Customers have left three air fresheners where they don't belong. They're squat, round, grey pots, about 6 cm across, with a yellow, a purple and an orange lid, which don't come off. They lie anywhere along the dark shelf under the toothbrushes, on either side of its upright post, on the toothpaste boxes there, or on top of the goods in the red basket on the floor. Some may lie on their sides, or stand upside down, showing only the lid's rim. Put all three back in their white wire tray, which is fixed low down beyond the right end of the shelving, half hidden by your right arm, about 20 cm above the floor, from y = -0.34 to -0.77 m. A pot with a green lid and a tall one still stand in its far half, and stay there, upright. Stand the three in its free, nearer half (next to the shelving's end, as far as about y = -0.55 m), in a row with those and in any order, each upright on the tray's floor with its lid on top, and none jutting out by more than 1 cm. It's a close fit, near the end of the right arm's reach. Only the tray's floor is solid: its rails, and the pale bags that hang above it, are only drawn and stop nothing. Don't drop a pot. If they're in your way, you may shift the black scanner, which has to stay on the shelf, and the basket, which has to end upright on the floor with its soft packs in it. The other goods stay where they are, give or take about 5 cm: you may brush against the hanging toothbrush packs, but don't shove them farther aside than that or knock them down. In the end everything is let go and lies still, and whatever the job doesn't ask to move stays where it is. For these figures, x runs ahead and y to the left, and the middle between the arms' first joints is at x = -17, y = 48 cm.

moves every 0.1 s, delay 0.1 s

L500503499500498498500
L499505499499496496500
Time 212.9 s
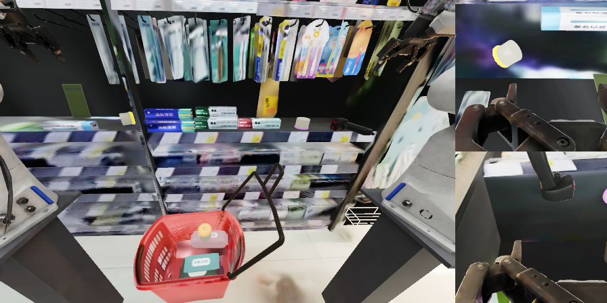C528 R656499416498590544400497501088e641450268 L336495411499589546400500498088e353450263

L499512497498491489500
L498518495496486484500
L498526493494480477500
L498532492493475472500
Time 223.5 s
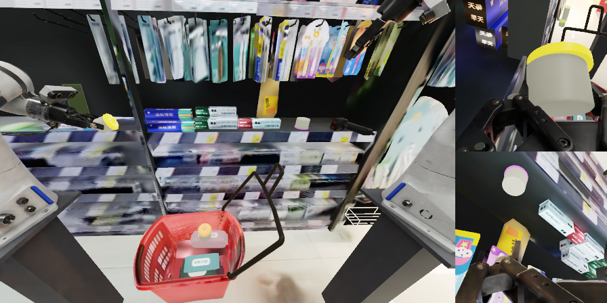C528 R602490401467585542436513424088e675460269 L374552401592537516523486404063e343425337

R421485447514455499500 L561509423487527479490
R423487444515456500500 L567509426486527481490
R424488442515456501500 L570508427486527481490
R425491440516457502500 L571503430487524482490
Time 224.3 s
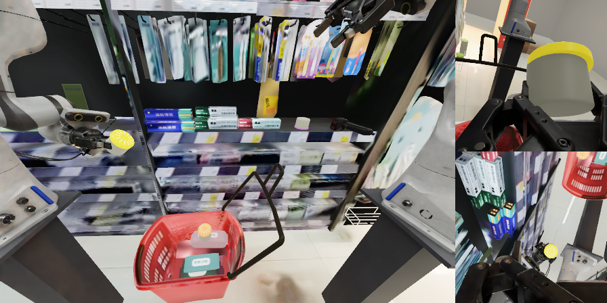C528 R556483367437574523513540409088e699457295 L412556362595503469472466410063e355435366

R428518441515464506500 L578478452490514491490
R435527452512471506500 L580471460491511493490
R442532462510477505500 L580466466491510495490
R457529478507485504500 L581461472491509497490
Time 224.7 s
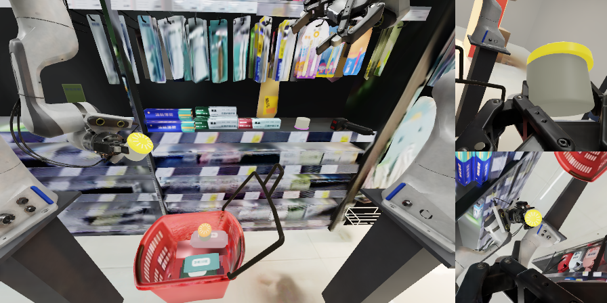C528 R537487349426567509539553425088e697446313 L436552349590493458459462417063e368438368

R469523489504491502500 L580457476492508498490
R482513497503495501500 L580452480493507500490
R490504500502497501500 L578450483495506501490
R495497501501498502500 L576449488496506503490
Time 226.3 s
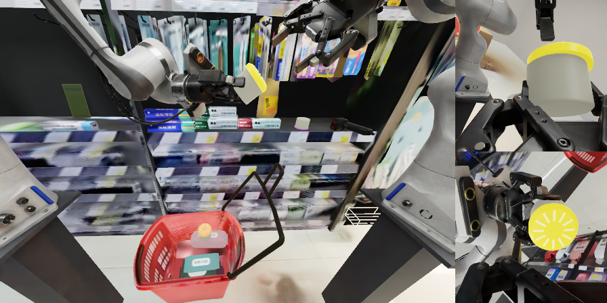C528 R527494344423564504545558432088e686436322 L514508344586494449453452426063e379430342

R501501502 L500498498
R501501502 L500498497
R501501502 L500497497
L500497498
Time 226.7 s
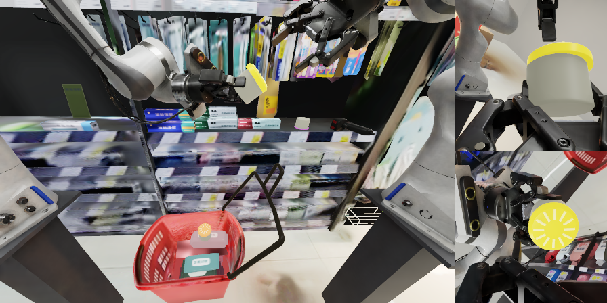C528 R527494345423564505544559432088e686436321 L514508344586494449453451427063e379430342

L500497499
L499497500
L498497501
L498498501
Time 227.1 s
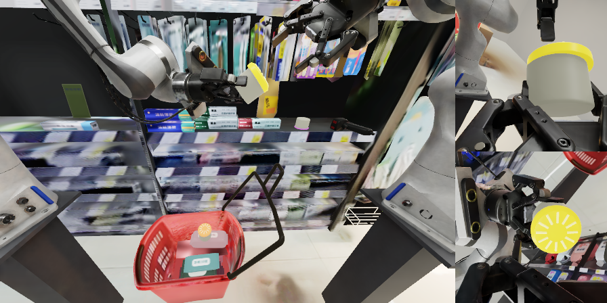C528 R527494345423564505544558432088e686436321 L515508344586495449454449427063e379430341

L498499501
L498501500
L498502499
L498502499
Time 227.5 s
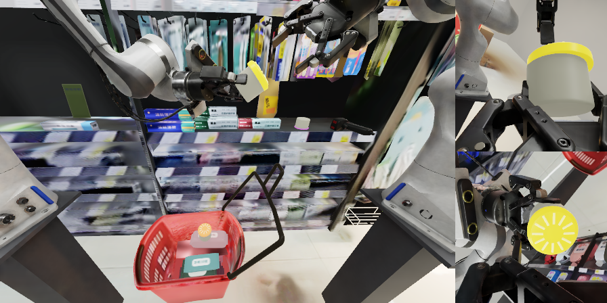C528 R527494345424564505545558432088e686436321 L515507344586495449454450427063e378429341

L498502498
R495503500 L498502499
R491507501 L498502499
R481515502501501500500 L498501499
R472521503
R467524502502502501500
R466525501
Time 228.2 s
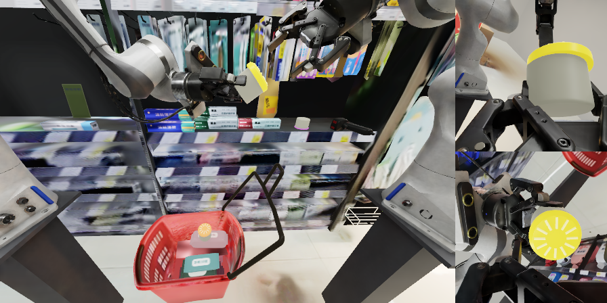C528 R524497346424565506544558432088e681433322 L515508344586495449454449427063e378429341

R468522500
R471518500502501501500
R477513500
R482509500
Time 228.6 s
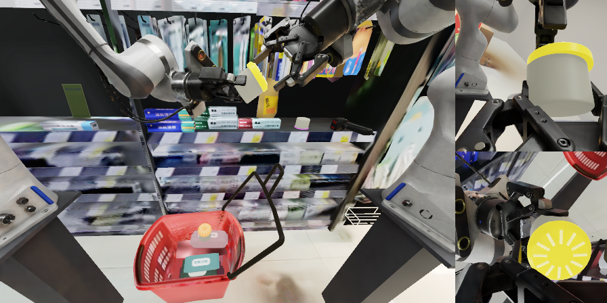C528 R517504346424565508544559432088e669428324 L515507344586495449454449427063e378429341

R487505498
R491502497
R494500496500500502460
R495499497500500502460
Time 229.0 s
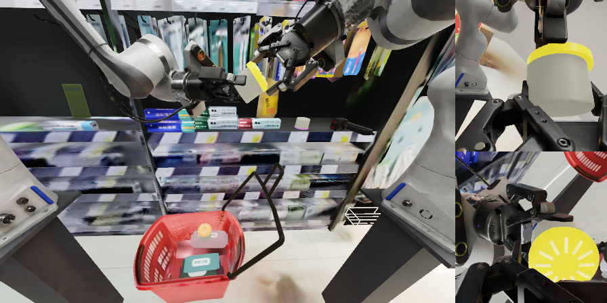C528 R514506347425565509544559432086e664426325 L514507344586495449454449427063e378429341

R496499497500500502460
R496499496501500502460
R497500497500500502460
R497499498500500502460
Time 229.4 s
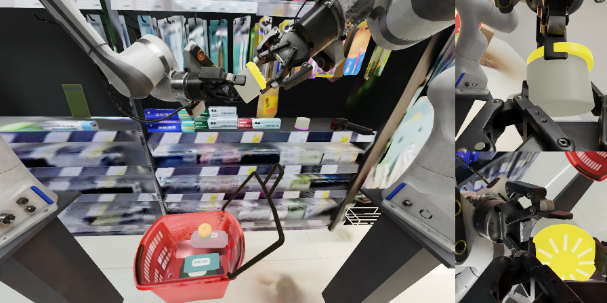C528 R514506347424565509543559432060e663426325 L514508344586495449454450427063e378429341

R498499499500500502460
R499498499500500501460 L502498500
R500497500 L503498501
R500497500 L503498501
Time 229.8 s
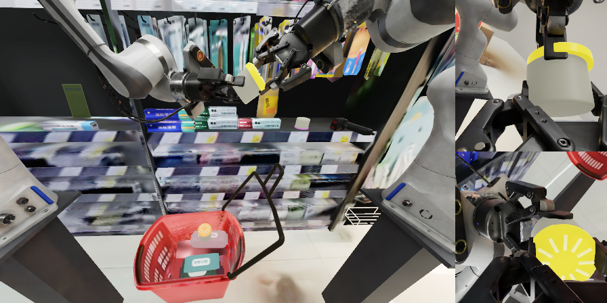C528 R513506346424564509543560432060e662426325 L514508343586496449454450427063e378429340

R500497500 L503498501
R500497500 L503498501
R500499500500500500528 L503498501
R500500500500500500528 L503498501
R500500500500500500528 L503498501
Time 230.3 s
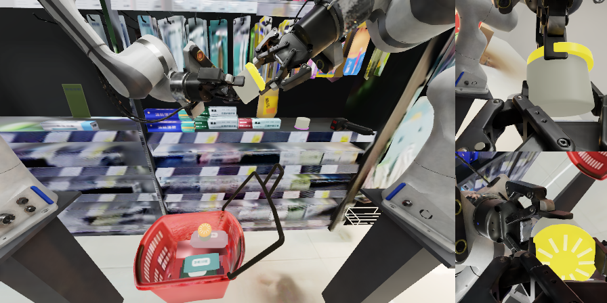C528 R513506346424564509543560432063e662426325 L514508343586496449454450427063e378429340

R501502500500500499521 L503498501
R506499500500500499512 L503498501
R511495499 L503499501
R520488498 L502500501
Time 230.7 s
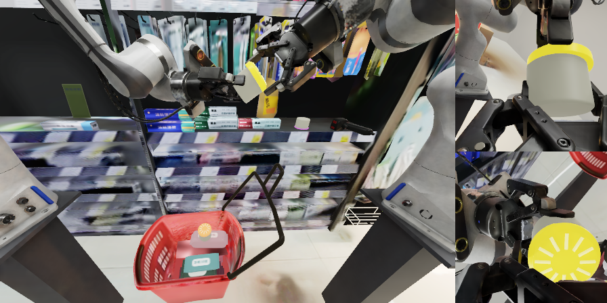C528 R513505346423563509542561433088e663426325 L514507344586495449454450427063e378429340

R528481497 L502501500
R538477497 L501502500
R545474498 L501502500
R543479498 L501502500
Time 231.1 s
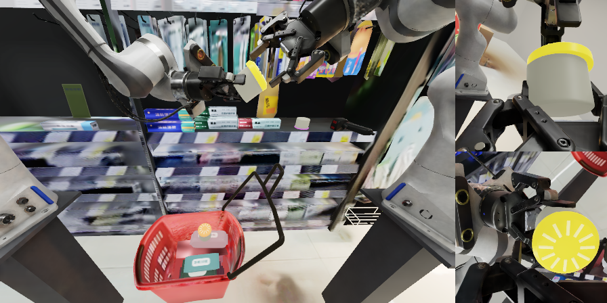C528 R516500345423563508543561433087e669428323 L514507344586495449454450427063e378429340

R539485499 L501502500
R530495500 L501501500
R522502501499502497500
R517507502499502497500
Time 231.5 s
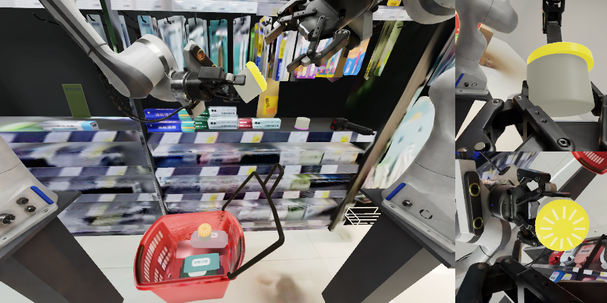C528 R523493344422562507543561434087e681433319 L514507344586495449454450427063e378429340

R513508502499502497500
R511508503500502497500
R511507503500502497500
R510505502500502498500
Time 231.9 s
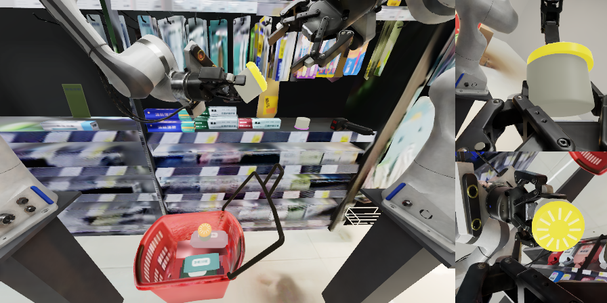C528 R524494344423563507543561433087e683435319 L514507344586495449454450427063e378429341

R508502501
R505501500
R502500500
hold
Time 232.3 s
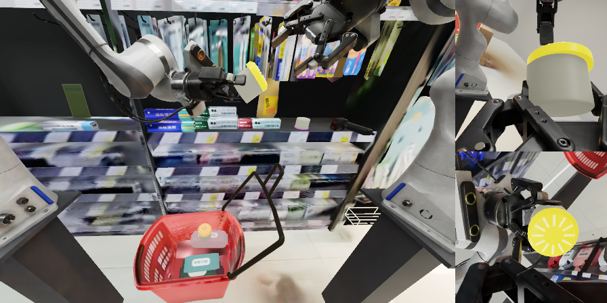C528 R527495344424564508543560432087e685436317 L514507344586495449454450427063e378429341

hold
R498500500
R498500500
R498500500
R498500500
R498500500
R498500500
R498500500
R498500500
R498500500
R498500500
R498499500
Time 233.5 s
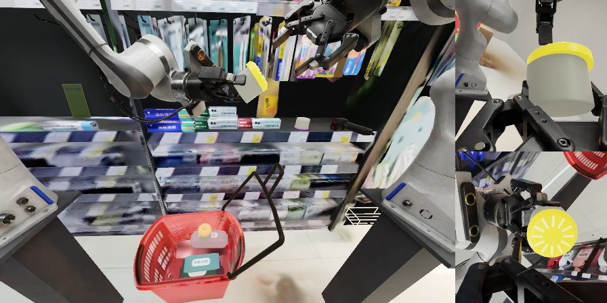C528 R527495344424564509543560432087e685436317 L514507344586495449454450427063e378429341

R498498500
R498498500
R498498500
hold
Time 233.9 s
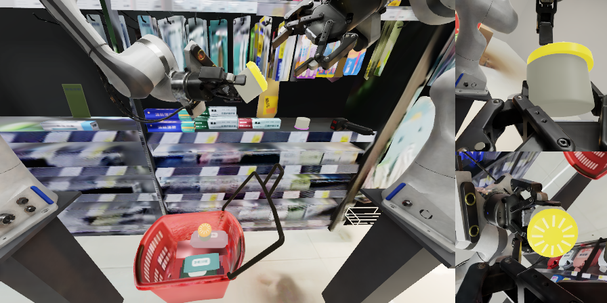C528 R527495344424564509543560432087e685436317 L514507344586495449454450427063e378429341

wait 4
R496504501
R491508501
R481515502
R472522502
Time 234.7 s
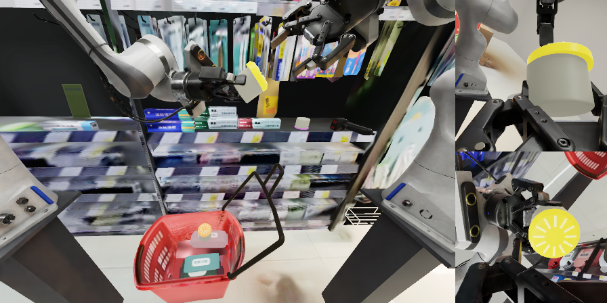C528 R526496345424564509542560432087e683435318 L514507344586495449454450427063e378429341

R468524501
R468525501499500501500
R471521502
R474518502
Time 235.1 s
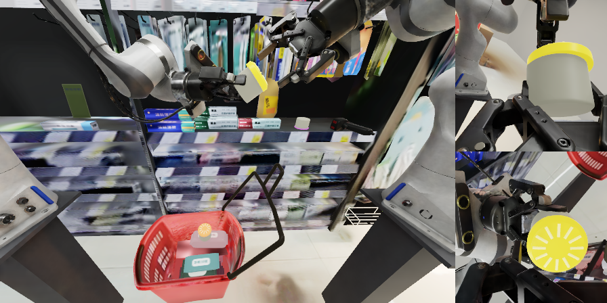C528 R518502345423563510542561433087e672429321 L514507344586495449454450427063e378429341

R480513502
R485509502
R491505501
R495502501
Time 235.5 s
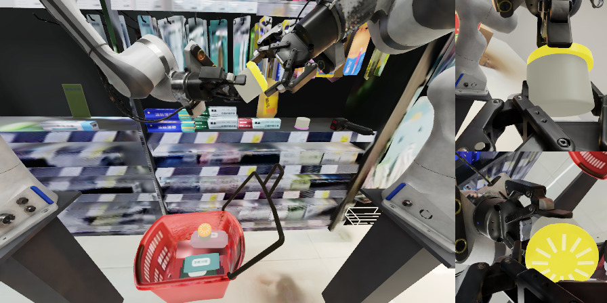C528 R513506346423563510541560432087e662426325 L514507344586495449454450427063e378429341

R498500500501499501460
R499499500501499501460
R500499500501499501460
R500499500501499500460
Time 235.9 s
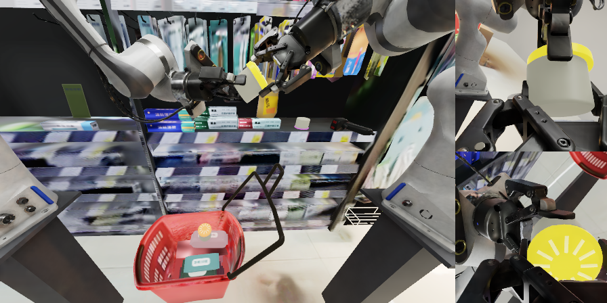C528 R512506346423563510541560432071e660425325 L514507344586495449454450427063e378429341

R501499500500499500460
R501500500500499500460
R501500500500499500460
R501500500500499500460
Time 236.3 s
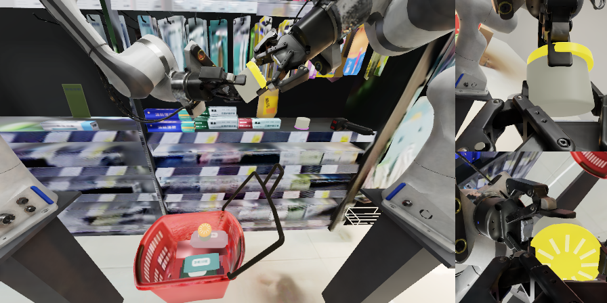C528 R512506346423563509541561432060e660425326 L514507344586495449454450427063e378429341

hold
hold
hold
hold
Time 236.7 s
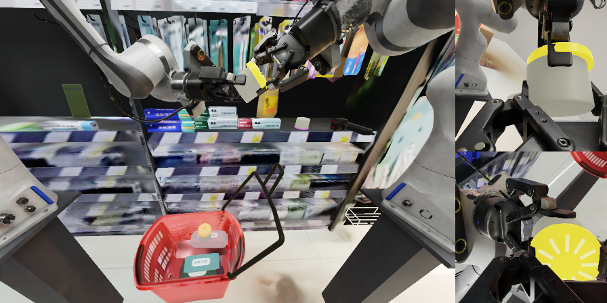C528 R512506346423563509541561432060e660425326 L514507344586495449454450427063e378429341

hold
L500501499501500500526
L500501499501500500526
L496501502501500500526
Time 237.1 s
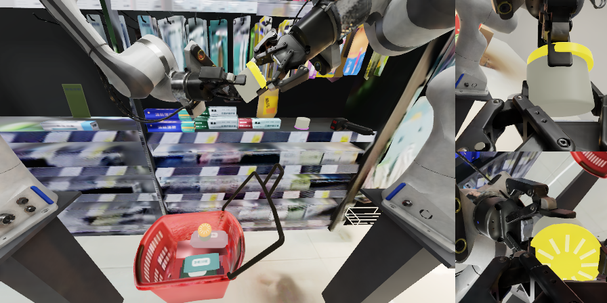C528 R512506346423563509542561432060e660425326 L514507344586495449454450427066e378429341

L492501505501500500519
L481502512501500500509
L471503517
R505503505499502498490 L465504517
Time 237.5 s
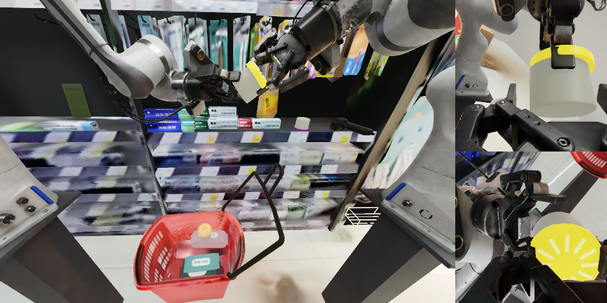C528 R512506346423563509542561433060e660425326 L514507345586494450454450427088e378429341

R509506508499502496490 L463504515
R521514518499505491490 L470503508
R532519526499507487490 L478502501
R547526537499510481490 L484502497
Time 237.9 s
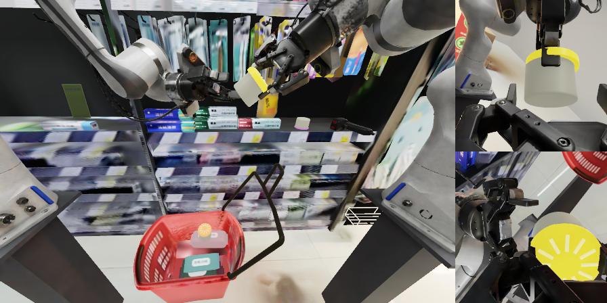C528 R514510348427567509544558432060e661426325 L508507351587494450454450426088e376429341

R559530543498513477490 L487502496
R569532545498516474490 L488503497
R575532545498518472490 L489503497
R580530542497519472490 L490502498
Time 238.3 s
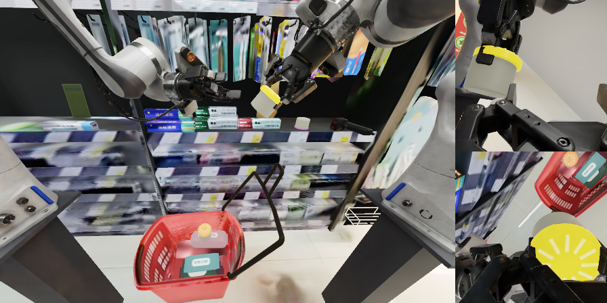C528 R529520360446583513550544425060e665427315 L506508350586494450454451426088e375428340

R583529539496519473490 L493501499
R586527535494520474490 L496500499
R588525531493520474490
R590523527491520475490
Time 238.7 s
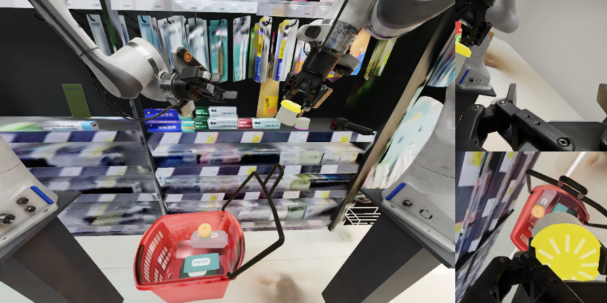C528 R553530371474596512548524416060e667430307 L504508350586495449454450427088e374428339

R591520525489520476490
R592518521488521478490
R593516518486522479490
R594513513485522481490 L502500501
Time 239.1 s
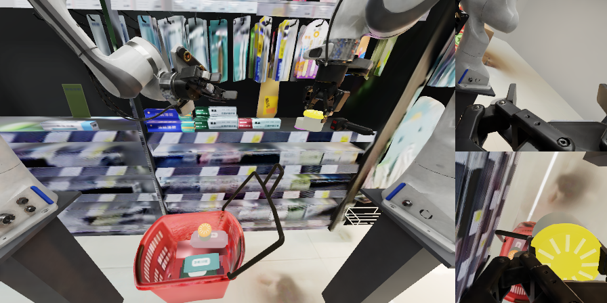C528 R579538377499600500536501407060e665431303 L504508349586495449454450427088e374427339

R595511509484522482490e485499491 L502500502
R595510505483522484490 L502500502
R595509502483522486490 L502501501
R595509499483521488490 L502501501
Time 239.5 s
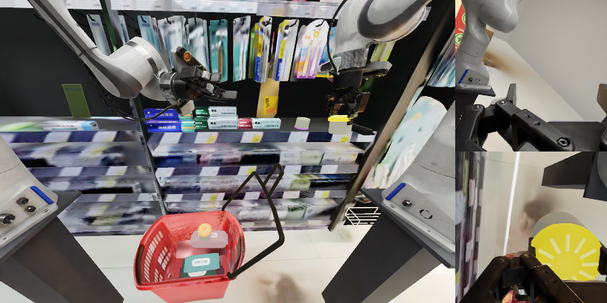C528 R606541378513597480515478403060e662430301 L504508350586495449454450427088e374427339

R595509496483521489490
R594510493484521491490
R594511491486521492490
R592515489489520493490
